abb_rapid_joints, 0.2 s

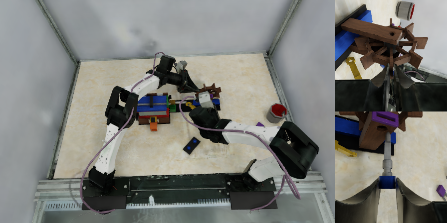R joints 48 79 37 -6 53 12, 293 -176 102, 86 -23 -46, -1 -90 43, 24. L joints -30 140 113 -14 54 -57, 419 -113 122, -2 -93 -38, 2 -38 93, 5. Camera -194 7 963, 51 2 -86, -2 -100 -4
T_ROB_R: MoveAbsJ [48.3,79.0,36.8,-5.7,52.8,11.6], vmax, fine, tool0;
T_ROB_R: g_MoveTo 24.1;
T_ROB_L: MoveAbsJ [-30.1,139.8,113.4,-14.0,54.4,-57.1], vmax, fine, tool0;
T_ROB_L: g_MoveTo 5.0;

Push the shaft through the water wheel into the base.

T_ROB_R: MoveAbsJ [49.6,78.1,37.8,-6.6,51.7,13.8], vmax, fine, tool0;
T_ROB_R: g_MoveTo 13.4;
T_ROB_L: MoveAbsJ [-30.1,139.7,113.5,-13.7,54.6,-57.2], vmax, fine, tool0;
T_ROB_L: g_MoveTo 0.0;
